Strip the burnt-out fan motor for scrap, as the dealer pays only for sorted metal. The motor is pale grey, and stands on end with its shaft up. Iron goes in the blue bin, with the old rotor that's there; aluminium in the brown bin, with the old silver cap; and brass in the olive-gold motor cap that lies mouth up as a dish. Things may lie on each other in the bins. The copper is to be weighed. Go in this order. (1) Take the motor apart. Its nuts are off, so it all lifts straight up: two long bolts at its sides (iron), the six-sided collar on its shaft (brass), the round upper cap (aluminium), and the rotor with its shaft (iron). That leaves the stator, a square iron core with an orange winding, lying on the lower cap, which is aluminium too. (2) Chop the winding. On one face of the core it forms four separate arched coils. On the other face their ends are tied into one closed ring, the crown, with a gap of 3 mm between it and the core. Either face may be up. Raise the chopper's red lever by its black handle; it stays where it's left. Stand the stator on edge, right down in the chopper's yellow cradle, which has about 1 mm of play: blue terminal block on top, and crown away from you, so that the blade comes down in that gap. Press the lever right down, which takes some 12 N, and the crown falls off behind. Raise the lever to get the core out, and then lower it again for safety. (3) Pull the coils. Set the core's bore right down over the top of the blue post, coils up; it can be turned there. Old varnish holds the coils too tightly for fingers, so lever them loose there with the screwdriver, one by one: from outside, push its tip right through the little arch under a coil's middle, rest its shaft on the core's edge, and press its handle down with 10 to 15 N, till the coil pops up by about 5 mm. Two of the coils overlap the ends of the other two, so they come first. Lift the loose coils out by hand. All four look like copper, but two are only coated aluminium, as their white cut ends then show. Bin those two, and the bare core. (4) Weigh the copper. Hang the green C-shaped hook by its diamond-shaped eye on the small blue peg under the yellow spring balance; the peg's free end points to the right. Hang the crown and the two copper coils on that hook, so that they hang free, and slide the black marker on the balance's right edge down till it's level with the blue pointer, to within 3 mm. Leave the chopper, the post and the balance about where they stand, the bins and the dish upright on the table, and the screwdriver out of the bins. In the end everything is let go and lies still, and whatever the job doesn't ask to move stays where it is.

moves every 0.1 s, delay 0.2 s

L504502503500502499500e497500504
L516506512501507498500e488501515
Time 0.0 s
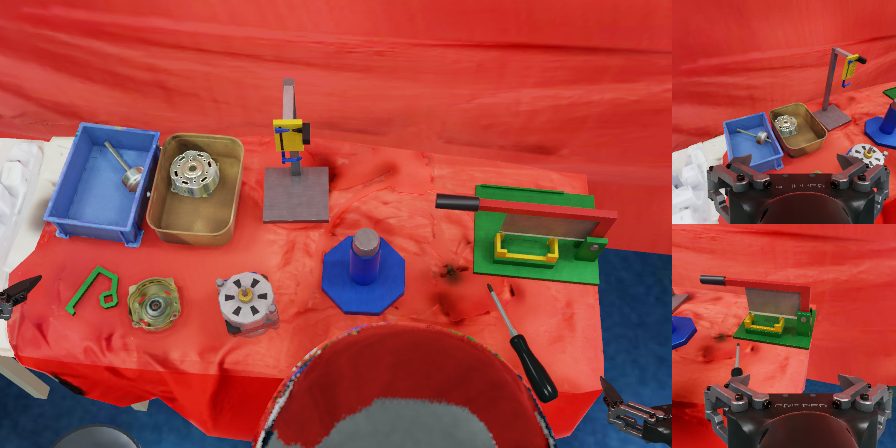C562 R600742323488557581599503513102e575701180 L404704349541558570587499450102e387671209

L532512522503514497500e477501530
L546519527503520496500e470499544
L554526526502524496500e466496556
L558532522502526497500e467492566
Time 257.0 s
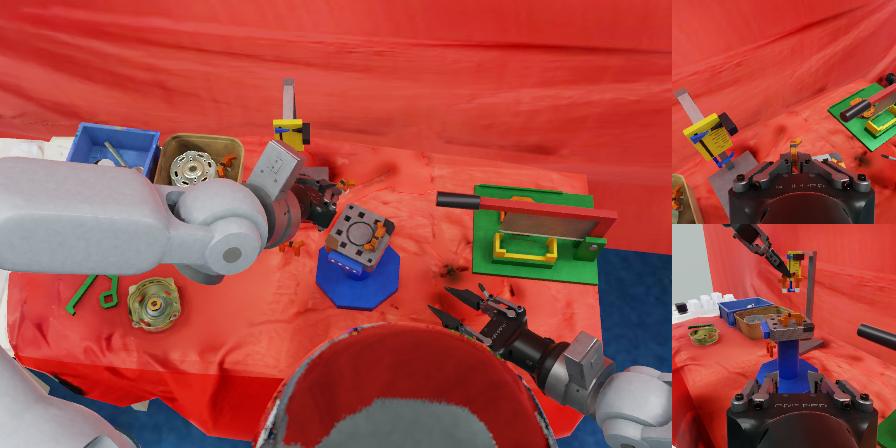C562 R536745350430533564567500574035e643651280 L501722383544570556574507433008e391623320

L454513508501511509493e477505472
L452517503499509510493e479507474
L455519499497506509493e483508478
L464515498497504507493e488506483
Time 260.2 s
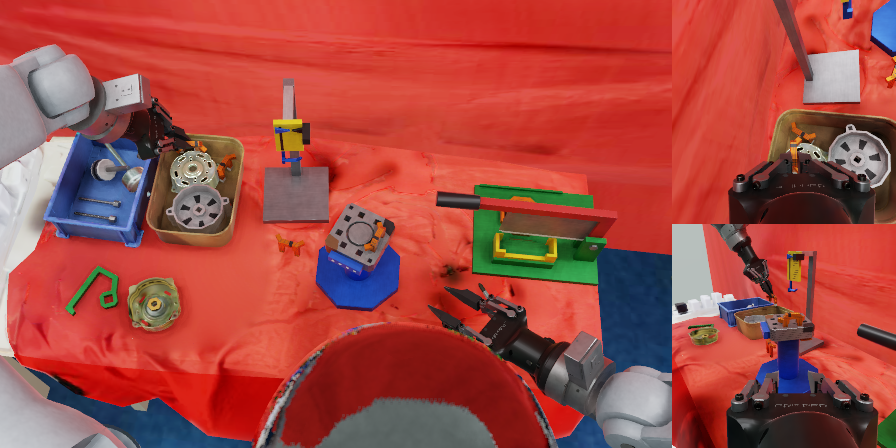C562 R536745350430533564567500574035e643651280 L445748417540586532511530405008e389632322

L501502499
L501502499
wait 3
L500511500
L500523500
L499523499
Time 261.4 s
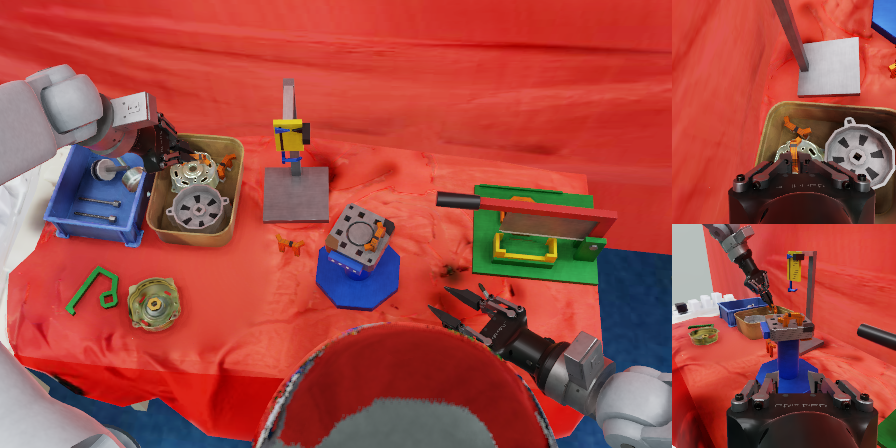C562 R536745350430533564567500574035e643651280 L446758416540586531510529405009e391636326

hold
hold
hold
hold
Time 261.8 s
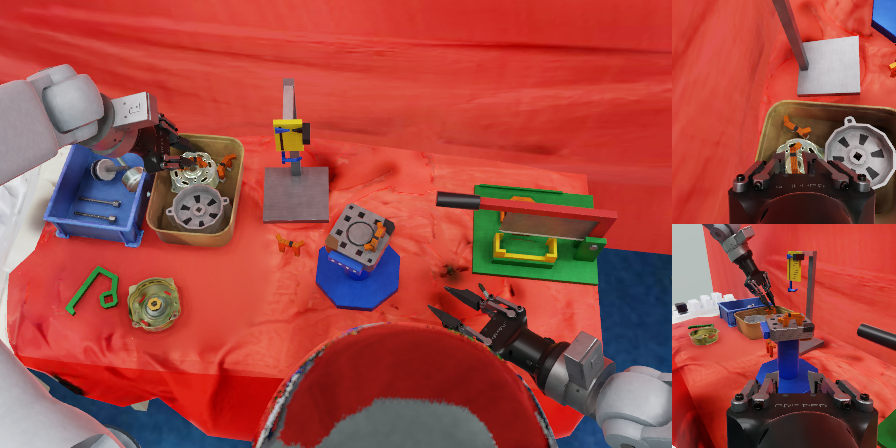C562 R536745350430533564567500574035e643651280 L445758417540586531510529405021e391635325

L500487500
L500475500
L500458501
L500450498
L501467500
L502491499
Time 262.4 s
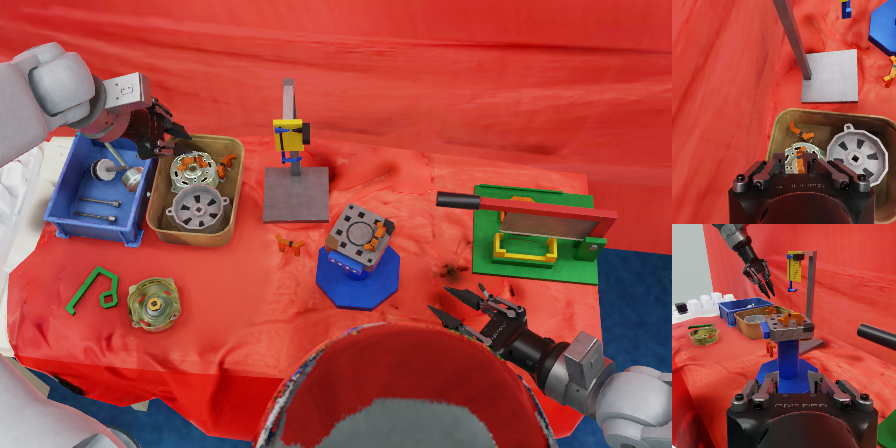C562 R536745350430533564567500574035e643651280 L445742417540586531510529405021e389631322

L499503497
L499502499
L499502499
L499501499
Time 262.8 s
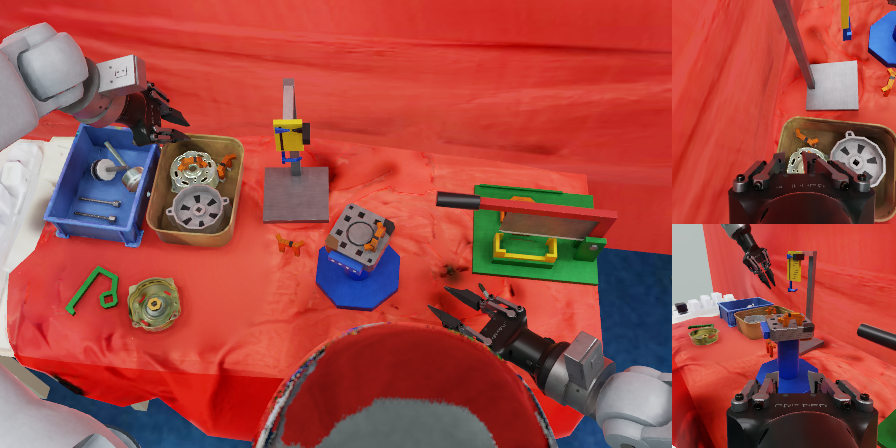C562 R536745350430533564567500574035e643651280 L446740417540586531510529405021e388628319

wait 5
L503499497e499498498
L514496491501500498500e500491497
L528491482502500496500e502482494
L536489470501499495500e504474491
L538488459500498495500e504469488
L531490450499496496500e504467483
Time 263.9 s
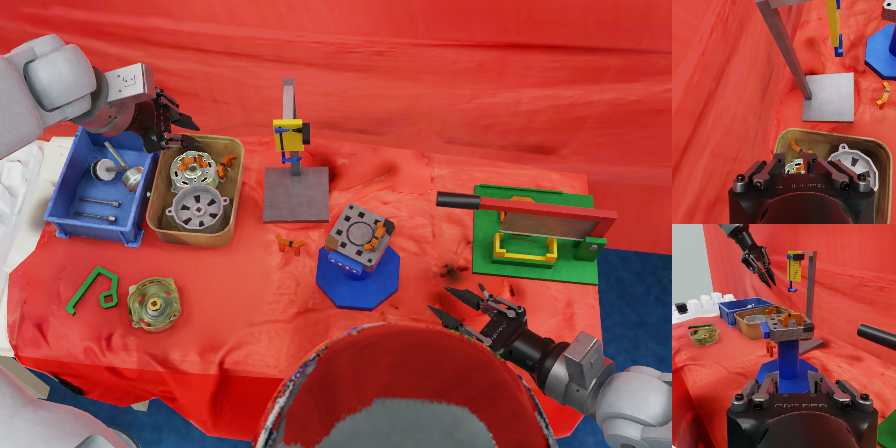C562 R536745350430533564567500574035e643651280 L454736411544583534514531406021e389622317

L523493445497493496500e504466479
L514496443496491496500e504468477
L506497445497490498500e503471476
L502498450497490499500e502476477
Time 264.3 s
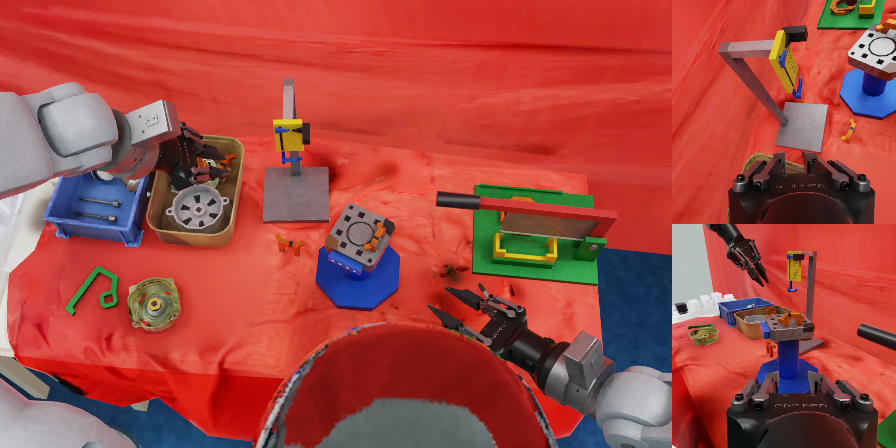C562 R536745350430533564567500574035e643651280 L463733392545581538527528408021e390609309

L500499459497492499500e502482481
L499500474498495499500e501489488
L501500489e501496496
L501499498
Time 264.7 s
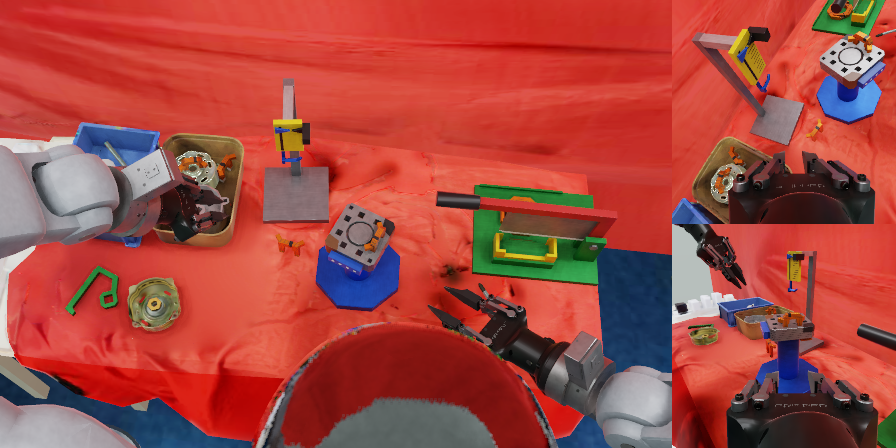C562 R536745350430533564567500574035e643651280 L463732376541582540539524411021e391601302

hold
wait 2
L505498502e503499502
L518493507502498497500e507498508
L535488512504496493500e512498515
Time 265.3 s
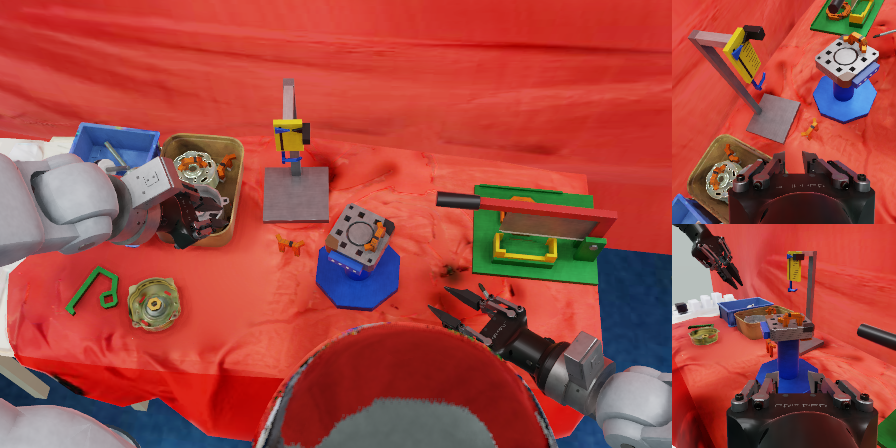C562 R536745350430533564567500574035e643651280 L464732376541582540539524411021e392600303

L550484512505495490500e516499521
L559482511505493489500e521500526
L564484506503490488500e525502531
L563488498501488488500e528506534
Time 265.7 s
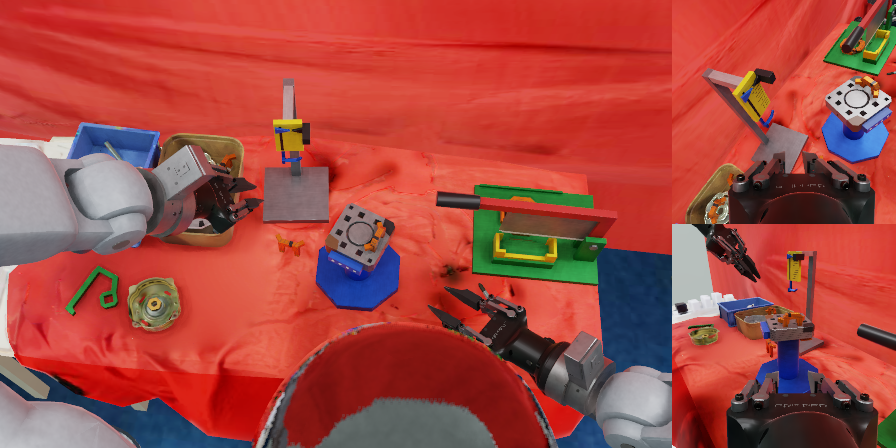C562 R536745350430533564567500574035e643651280 L482724383547572551551525418021e398600310

L558495489498487489500e529510535
L551503480495486490500e530513535
L541509473493485492500e530516533
L530515466491485495500e528518530
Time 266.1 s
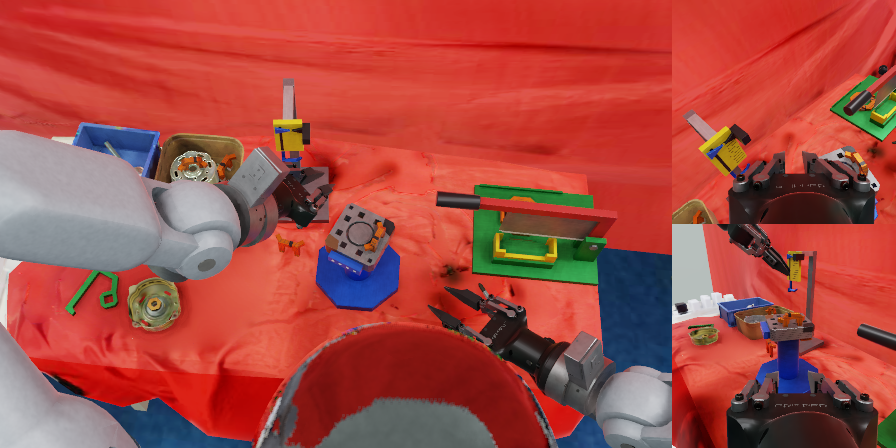C562 R536745350430533564567500574035e643651280 L505721382546565561572514432021e410603323

L521517462490487498500e526519526
L513517462490490500500e521517521
L508513469492492500500e516514515
L504508480496496500500e510509510
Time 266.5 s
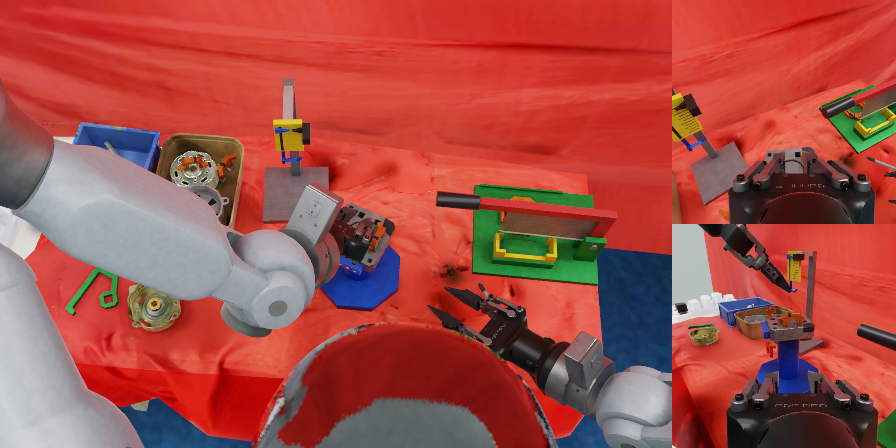C562 R536745350430533564567500574035e643651280 L513728369535572561585502448021e420609334

L503504491e504504504
L501502497
hold
hold
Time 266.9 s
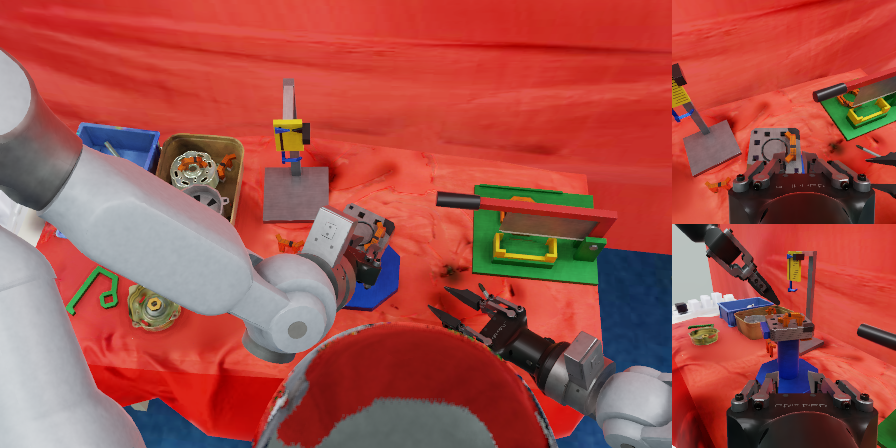C562 R536745350430533564567500574035e643651280 L514730364533574559587501451021e423613337

hold
L503507505
L506513510
L505514513
L504512512
L504510510
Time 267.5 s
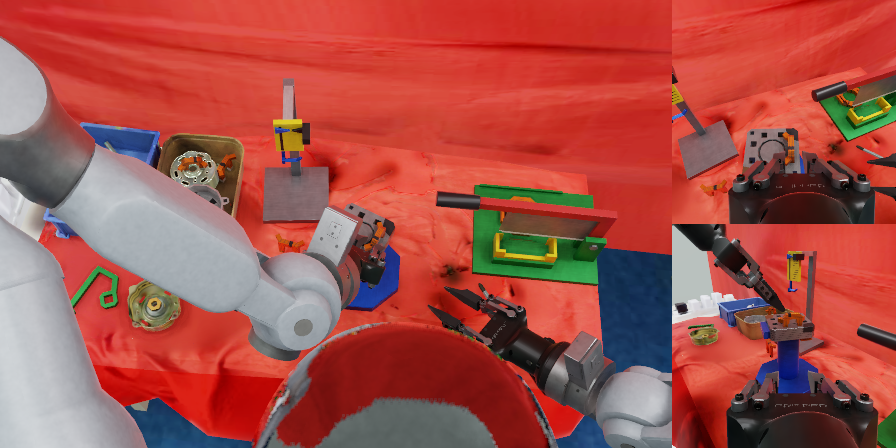C562 R536745350430533564567500574035e643651280 L516734366533574559587501450021e425615339

L504509509
L502505506500499500479
L500502503500499500479
L500501501500500500488
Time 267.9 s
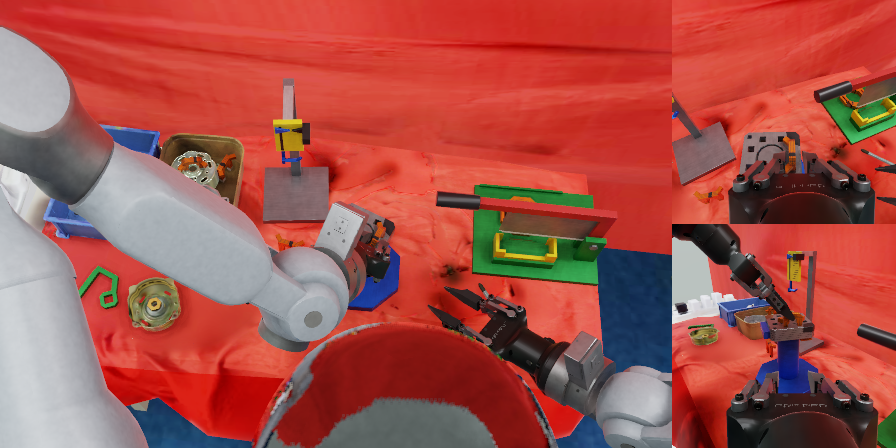C562 R536745350430533564567500574035e643651280 L517737369533574559587501451012e428617341

L500501501500500500494
L500501501500500500494
L500501501500500500494
L500494500
L500487500
L500470501
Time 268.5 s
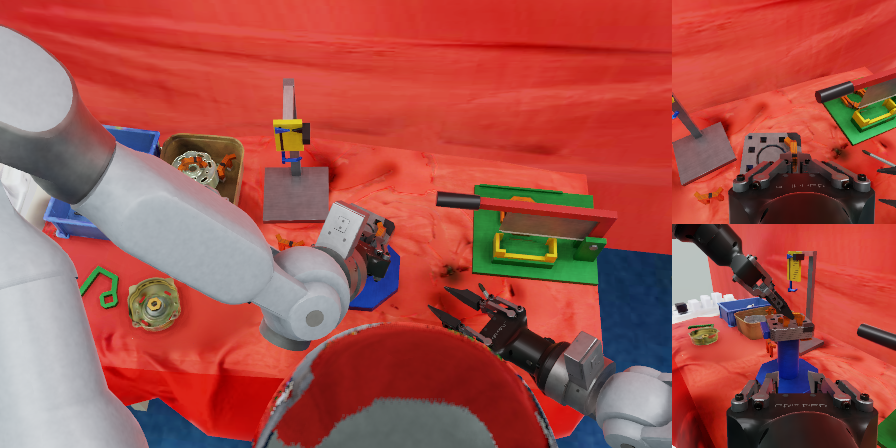C562 R536745350430533564567500574035e643651280 L517737369533574559587501451008e427616340

L500459500
L501471501
L501490500
hold
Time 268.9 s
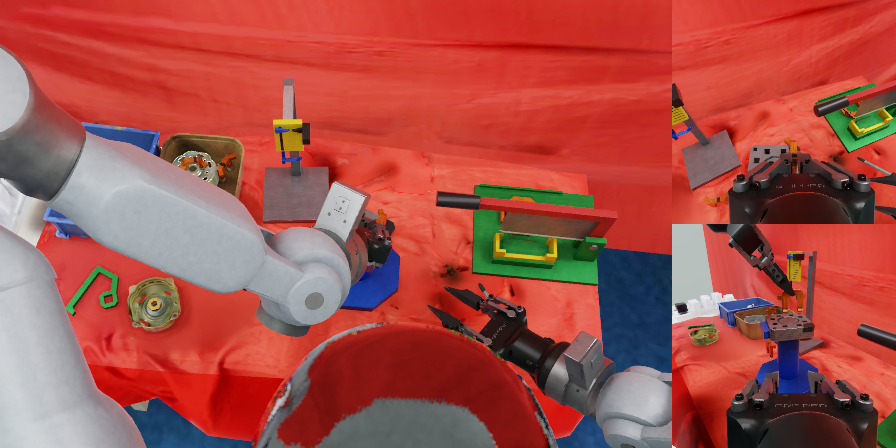C562 R536745350430533564567500574035e643651280 L518725370533573559587501451008e422611336

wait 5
L490502489500507500493
L480503479500513500493
L473508474499515501493
L474508475499516501493
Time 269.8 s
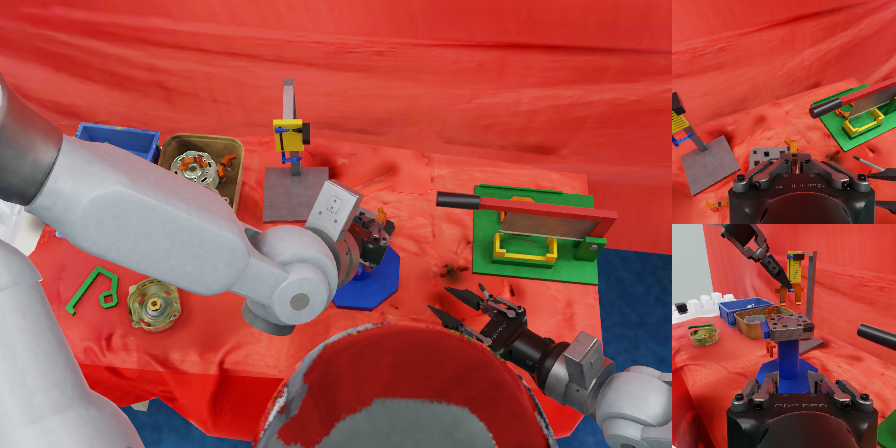C562 R536745350430533564567500574035e643651280 L514725366539573556582501443008e415610331

L472510479499516501493
L473511481499516500493
L472513484499516500493
L472514487500516500493
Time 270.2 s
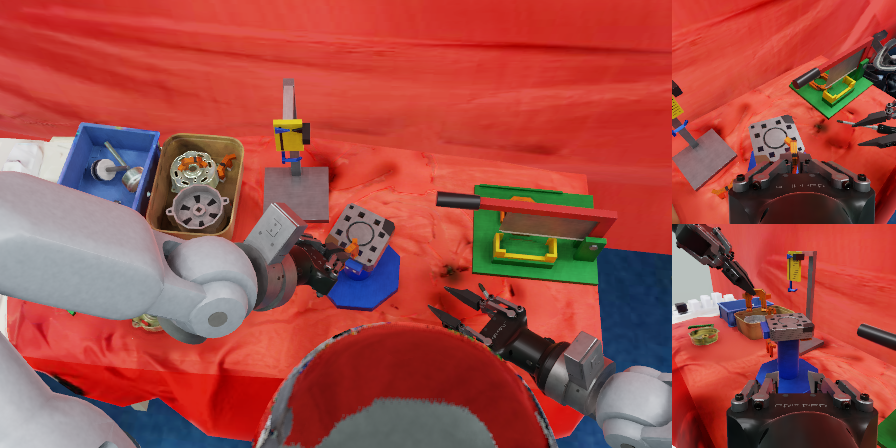C562 R536745350430533564567500574035e643651280 L504728356552574544564501423008e398610319

L471516492500516501493
L470518494500517501493
L470519498500517501494
L469521500500517501494
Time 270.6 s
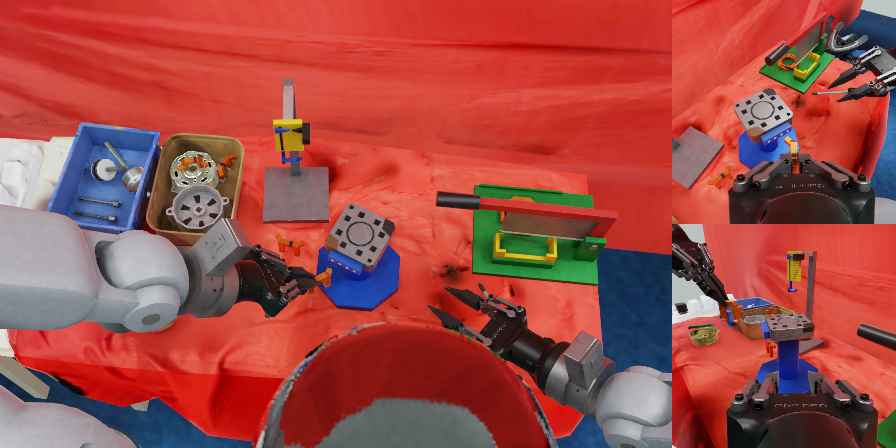C562 R536745350430533564567500574035e643651280 L494734349562574528540501408008e388612309

L469521501501517500494
L468522501500517500494
L468523500500518501494
L468523501501518502494
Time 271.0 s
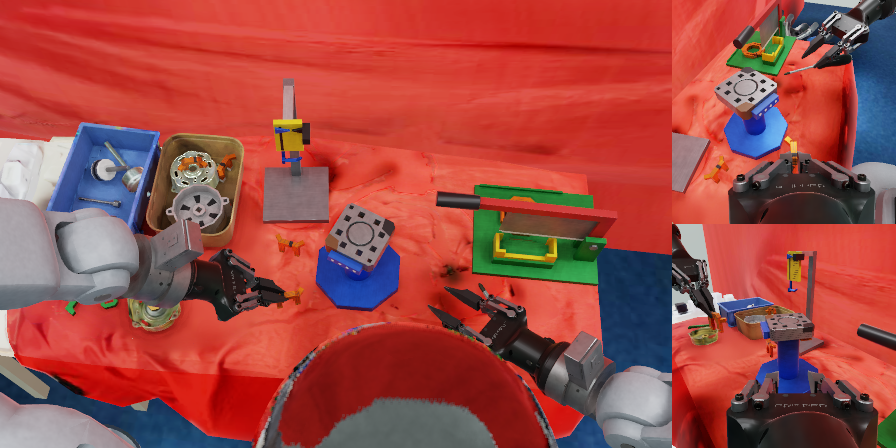C562 R536745350430533564567500574035e643651280 L483742347568573509513500401008e387613309

L469523500500518501493
L470522500500519501494
L470524501501517501493
L473524501501516501493
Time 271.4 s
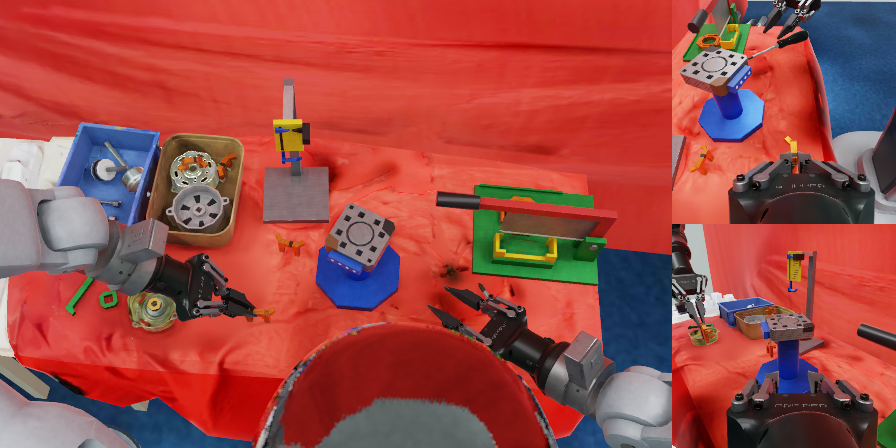C562 R536745350430533564567500574035e643651280 L471751344567573489484500401008e389618315

L481530500500510501493
L490533503500504501493e502526515
L495528500e498524508
L498520502
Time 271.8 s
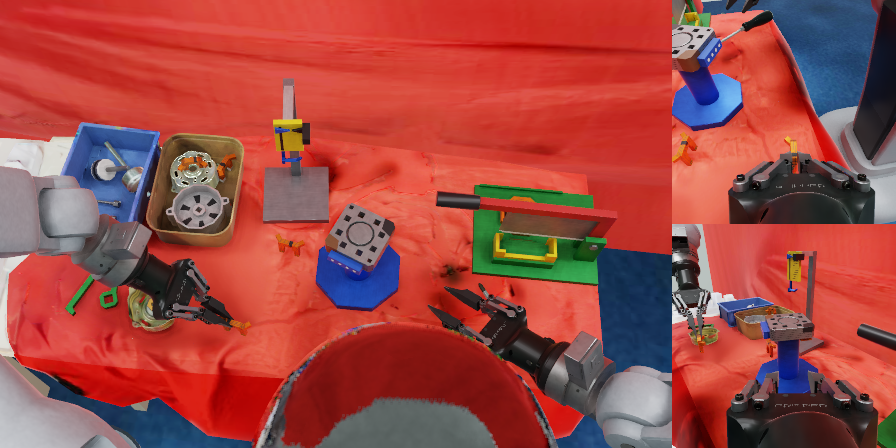C562 R536745350430533564567500574035e643651280 L464762344564574479469501405008e392625322

L499514502
L499511500
L499506500501501500515e496507498
L499502500500501500515e495505496
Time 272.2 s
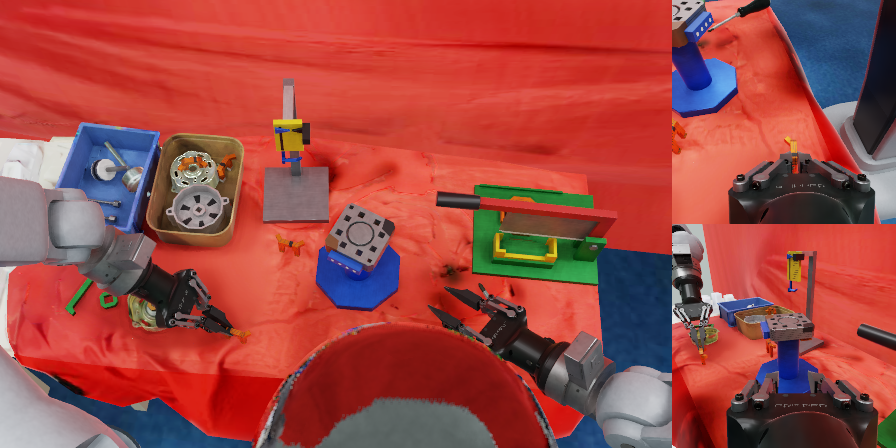C562 R536745350430533564567500574035e643651280 L464768344564574480469501405008e391631324

L498501499499500500512
hold
hold
hold
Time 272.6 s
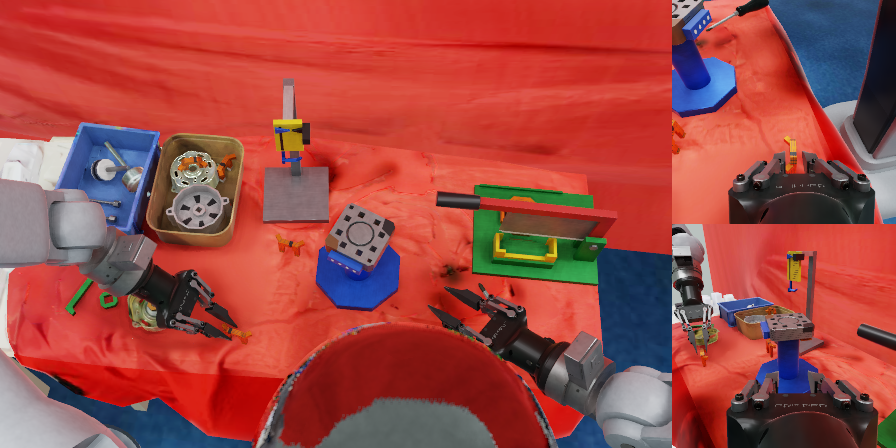C562 R536745350430533564567500574035e643651280 L464768344564574479468501405021e390632323

hold
L496494501
L494487502
L494473504501500500508
L494463502501500500508e483483473
L497457501500500500540e483481469
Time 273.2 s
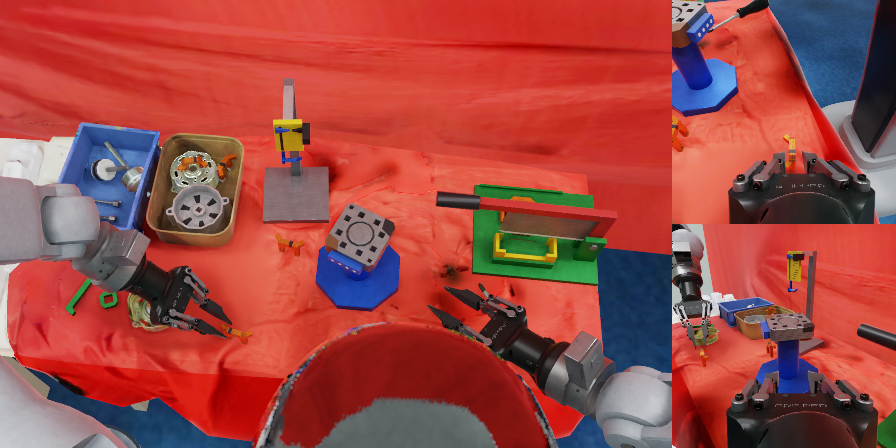C562 R536745350430533564567500574035e643651280 L461763345564574479468501405024e388629319

L501455499500500499540
L503473500501500499540
L502493499500500500540
L500500498499500500533
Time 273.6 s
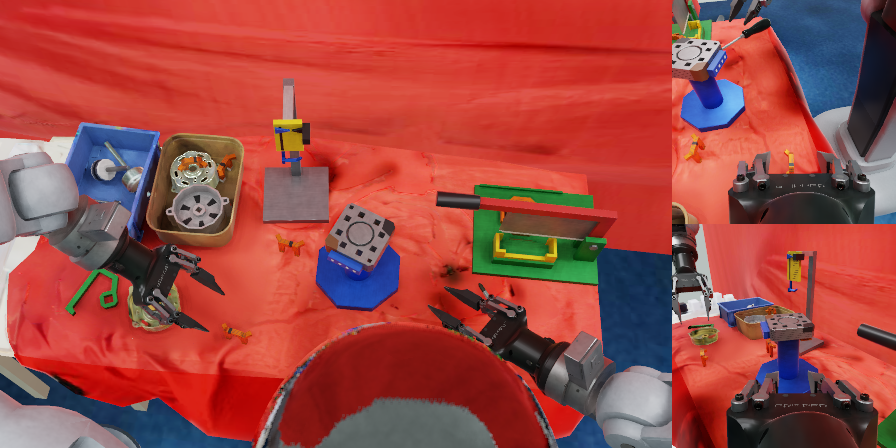C562 R536745350430533564567500574035e643651280 L460747346564574480468502405069e383623310

L500500499500500500519
L500500500500500500507
hold
hold
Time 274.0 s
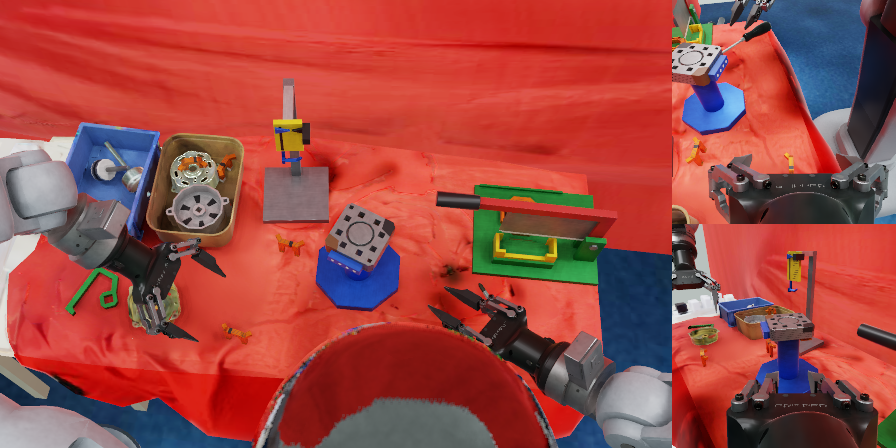C562 R536745350430533564567500574035e643651280 L460748345564574479468501405101e383622310

hold
L512494502501501502500
L523489504502503504500
L531485506502505503500
L529486506502504503500
L527489506502503504500
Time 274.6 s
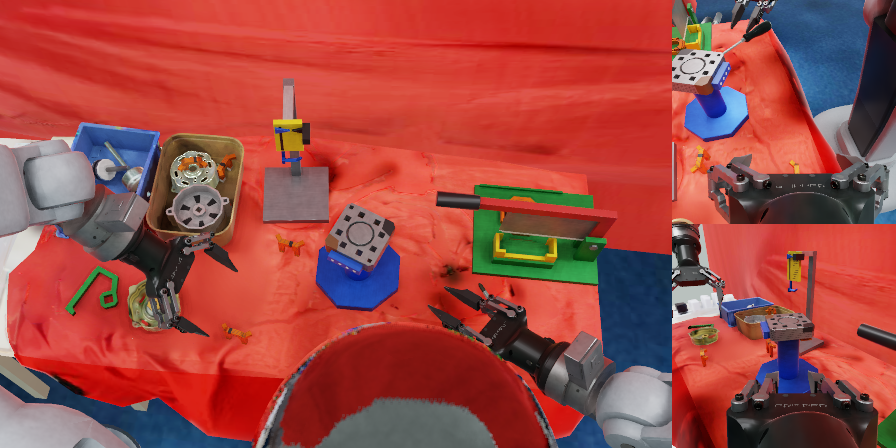C562 R536745350430533564567500574035e643651280 L468744347561577479465501406101e388618313

L528490507502504504500
L528492509502504503500
L526493510501503503500
L525494513501503504500
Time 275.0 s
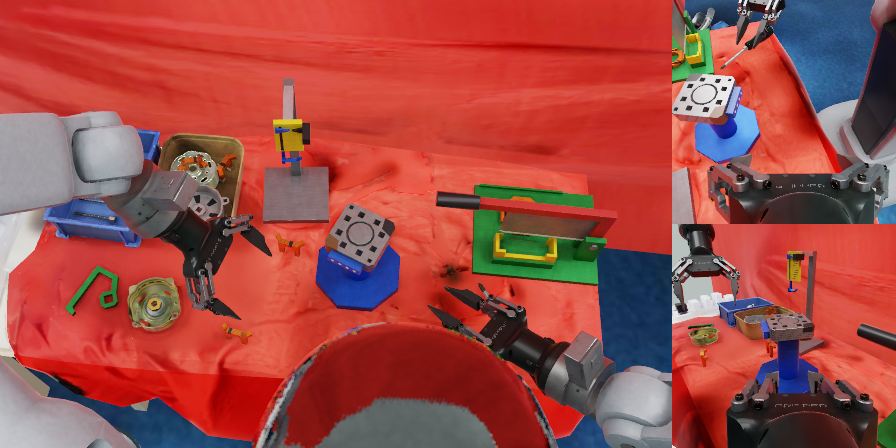C562 R536745350430533564567500574035e643651280 L479740351555580478461502408101e397613320

L525495516502503504500
L524496517502503503500
L523497518502503503500
L524499520502503503500e532495517
